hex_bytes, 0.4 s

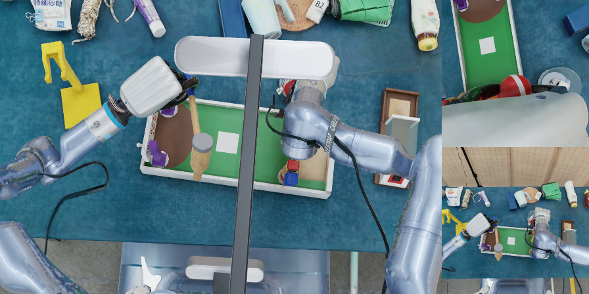R 153 1064 441, -37 93 -5, 30 17 94, 44, tips -8 91 122, -23 125 146, -25 79 89, -39 79 74, -58 82 68. L -59 1003 411, 71 69 14, 61 -71 35, 12, tips 2 99 115, 23 110 141, 24 77 86, 39 75 74, 56 75 66. Camera 1244, 0 96 28, 100 0 0

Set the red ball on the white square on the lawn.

A5E550BF69317704C4FFF800800800800800800800800800800800800800800800800800800800800800FFF800800800800800800800800800800800800800800800
